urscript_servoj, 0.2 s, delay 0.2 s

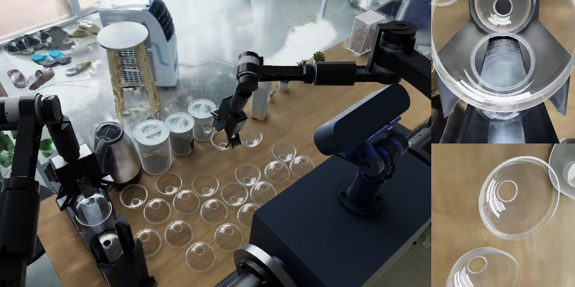R joints -6 71 -66 68 73 -35, 588 -195 133, 36 -3 -93, 93 -10 36, 83. L joints -13 56 -64 85 -101 -28, 503 317 273, 1 2 -100, 5 100 2, 75. Camera -120 393 1114, 53 -42 -74, -62 -79 0
servoj([-0.1097, 1.2306, -1.1468, 1.1920, 1.2706, -0.6084]) # right
rq_move(4) # right
servoj([-0.2210, 0.9761, -1.1215, 1.4811, -1.7620, -0.4823]) # left
rq_move(29) # left

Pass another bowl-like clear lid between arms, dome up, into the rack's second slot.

servoj([-0.1285, 1.1910, -1.1835, 1.1801, 1.2574, -0.6141]) # right
rq_move(166) # right
servoj([-0.1867, 0.9775, -1.1222, 1.4996, -1.7411, -0.4732]) # left
rq_move(32) # left
